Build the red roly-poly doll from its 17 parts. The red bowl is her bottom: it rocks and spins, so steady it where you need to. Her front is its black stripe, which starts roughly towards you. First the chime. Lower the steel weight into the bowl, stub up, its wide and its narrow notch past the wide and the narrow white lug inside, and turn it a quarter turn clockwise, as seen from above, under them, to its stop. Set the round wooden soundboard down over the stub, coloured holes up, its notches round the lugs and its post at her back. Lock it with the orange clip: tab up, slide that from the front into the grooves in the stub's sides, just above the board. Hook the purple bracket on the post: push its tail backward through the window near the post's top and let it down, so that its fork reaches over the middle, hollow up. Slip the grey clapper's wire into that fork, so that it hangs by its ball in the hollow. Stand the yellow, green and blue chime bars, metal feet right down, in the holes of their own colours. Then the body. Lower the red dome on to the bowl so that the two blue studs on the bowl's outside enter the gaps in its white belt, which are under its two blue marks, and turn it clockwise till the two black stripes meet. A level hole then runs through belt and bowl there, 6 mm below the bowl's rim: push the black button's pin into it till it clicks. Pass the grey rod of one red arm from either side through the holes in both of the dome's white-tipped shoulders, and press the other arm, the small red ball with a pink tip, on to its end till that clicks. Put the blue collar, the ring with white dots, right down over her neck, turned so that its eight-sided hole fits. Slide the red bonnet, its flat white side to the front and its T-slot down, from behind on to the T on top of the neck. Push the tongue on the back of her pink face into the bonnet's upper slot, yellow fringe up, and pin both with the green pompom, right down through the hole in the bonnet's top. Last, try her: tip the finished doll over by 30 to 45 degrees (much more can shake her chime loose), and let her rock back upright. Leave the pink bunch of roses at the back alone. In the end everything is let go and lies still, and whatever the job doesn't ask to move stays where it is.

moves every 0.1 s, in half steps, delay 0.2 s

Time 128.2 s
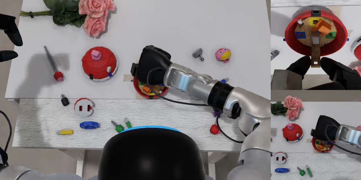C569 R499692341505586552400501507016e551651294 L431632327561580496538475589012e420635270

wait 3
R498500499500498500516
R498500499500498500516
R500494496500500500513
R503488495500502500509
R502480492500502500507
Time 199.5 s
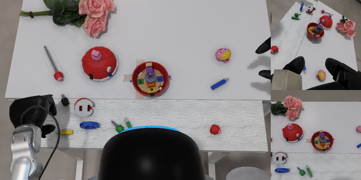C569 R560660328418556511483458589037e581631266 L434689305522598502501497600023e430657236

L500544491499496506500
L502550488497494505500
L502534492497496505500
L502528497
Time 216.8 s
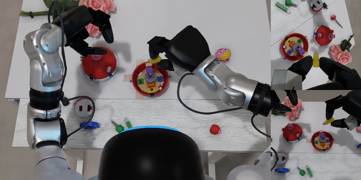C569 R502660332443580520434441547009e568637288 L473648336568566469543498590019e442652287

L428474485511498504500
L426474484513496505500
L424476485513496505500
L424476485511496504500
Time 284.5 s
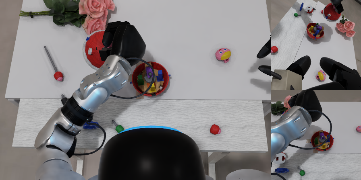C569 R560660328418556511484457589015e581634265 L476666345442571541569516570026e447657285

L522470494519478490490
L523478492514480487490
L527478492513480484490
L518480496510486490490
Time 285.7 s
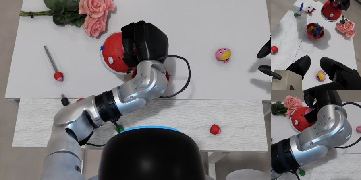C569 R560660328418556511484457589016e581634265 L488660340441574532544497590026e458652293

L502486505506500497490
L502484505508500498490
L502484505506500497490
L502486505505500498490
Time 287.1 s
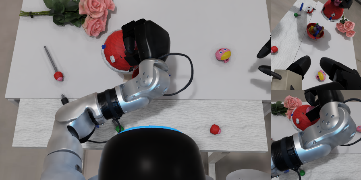C569 R560660328418556511484457589016e581634265 L488658340442574533542493590026e457650294

L431518496491498483490e428488485
L434516495492498482490e433482485
L435520493488498477490
L434522491485496473490
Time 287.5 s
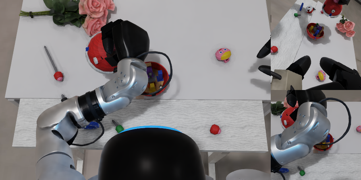C569 R560660328418556511484457589016e581634265 L476659341445578530539492592026e448650291

L430520493485494473490
L447512493485490469490
L457508490483486465490
L505502487482482462490
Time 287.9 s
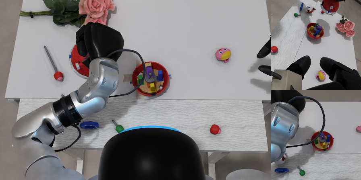C569 R560660328418556511484457589016e581634265 L464663340454586523536494593026e438648287

L545498484483480465490
L551500487488484477490
L549502491494488490490
L558506491495492497490
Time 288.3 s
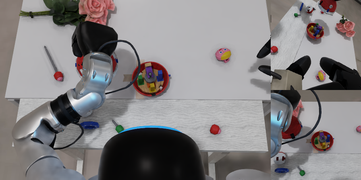C569 R560660328418556511484457589016e581634265 L467662338472595511527496596026e439648288

L574506491497494496490
L573510493497494501490
L570514493
L566514496
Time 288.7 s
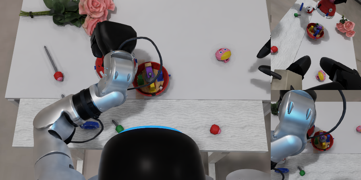C569 R560660328418556511484457589016e581634265 L479662337477597508523497597026e449649292

L545512498
L533518498
L529522498e527492506
L529522498e526490507
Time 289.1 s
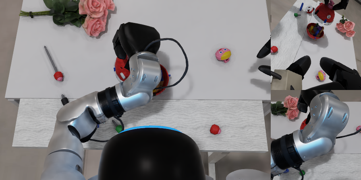C569 R560660328418556511484457589016e581634265 L490664336476597508522498598026e460650294

L524522498
L519524495
L518518496
L515514497
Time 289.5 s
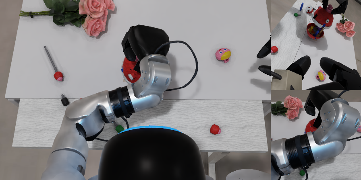C569 R560660328418556511484457589016e581634265 L495666336476597508521497598026e464649295

L515514497e513490505
L514512499e513488505
L511514497
L505514496
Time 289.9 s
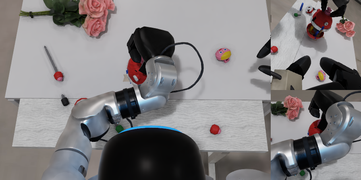C569 R560660328418556511484457589016e581634265 L498668336476597508521497598026e467649295

L502508497
L502506497
L502506497
L502506497
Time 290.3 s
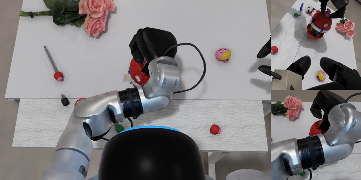C569 R560660328418556511484457589016e581634265 L499669336475597508521497598026e468648295

L501506498
hold
hold
hold
hold
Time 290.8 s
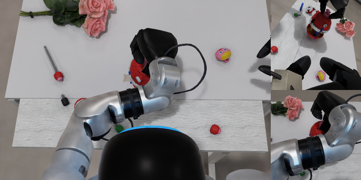C569 R560660328418556511484457589016e581634265 L499669336475597508521498598026e468648295

L500506496503500499490
L501512494504500500490
L500510496506500501490
L501508498509500500490
L502510497509500500490
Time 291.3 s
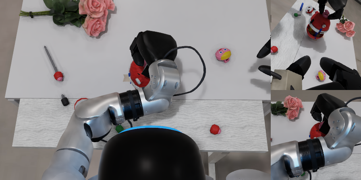C569 R560660328418556511484457589016e581634265 L499671335475597508521498598026e468649295

L500508496506500501490e501494503
L500508496508500502490e502490505
L501512494506500501490
L498514495
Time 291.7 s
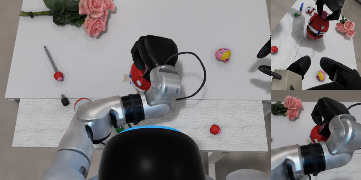C569 R560660328418556511484457589016e581634265 L499672334475596512521493597026e469650294

L500512496504500500490
L500512496508500502490
L499510497508500502490
L501510498509500500490
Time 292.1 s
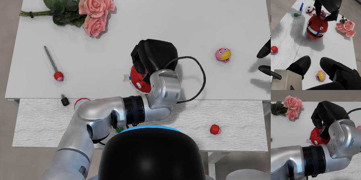C569 R560660328418556511484457589016e581634265 L499675333474596514521492597026e469650294

L502510497509500500490
L500510496508500502490
L500506500506500501490
L500508500
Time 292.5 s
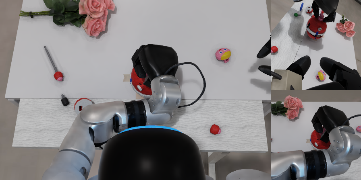C569 R560660328418556511484457589016e581634265 L499677333474595517521488597026e470652293

L500510500
L500512500
L499508502
L500504504
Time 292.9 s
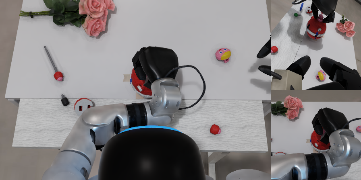C569 R560660328418556511484457589016e581634265 L499678333474595519521486597026e470653292

L499502506
L498502508
L499504506496500500490
L499506506491502500490
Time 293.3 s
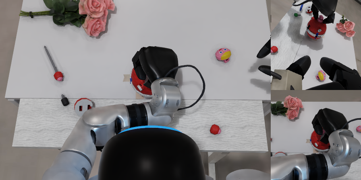C569 R560660328418556511484457589016e581634265 L499679333474595520521486597026e470653291

L498506508489500499490
L499506506489500499490
L499506506489500499490
L499506506491500500490
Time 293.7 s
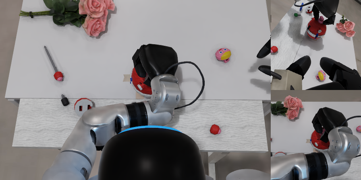C569 R560660328418556511484457589016e581634265 L499680334475596515521490597026e470653291

L499506506491500500490
L499506506491500500490
L500508504494502499490
L499508502
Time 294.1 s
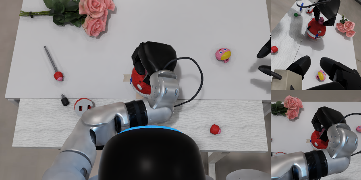C569 R560660328418556511484457589016e581634265 L499681335475596510521495598026e470653291

L500508500
L500508500
L500508500
L500508500
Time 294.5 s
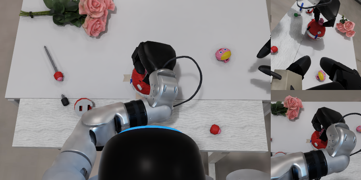C569 R560660328418556511484457589016e581634265 L499682336476597509522497598026e470653291

L500506500
L500506500
L498504499
L498504499
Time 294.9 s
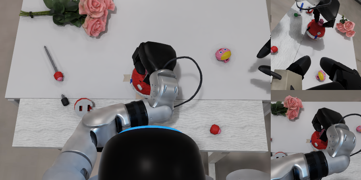C569 R560660328418556511484457589016e581634265 L499683336476597509522496598026e471654291

L500500500500500500490
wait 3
R481518505485504498482
R462538511471506498482
R445556513461508496489
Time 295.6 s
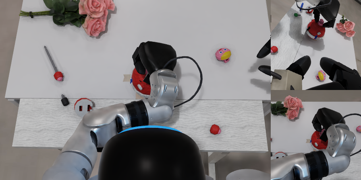C569 R560660328418556512484458589014e581634265 L499683336476597509522496598026e471654291

R442564513456508496500
R461546508470506497500
R461548508472506496500
R456552510472506496500
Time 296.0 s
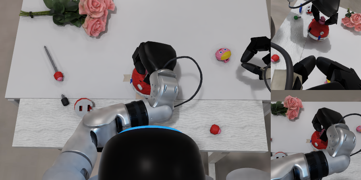C569 R552668331418557504488477597000e580635267 L499683336476597509522496598026e471654291

R456546510474504497500
R456550510472504496500
R452552512472506496500
R449554513472504496500
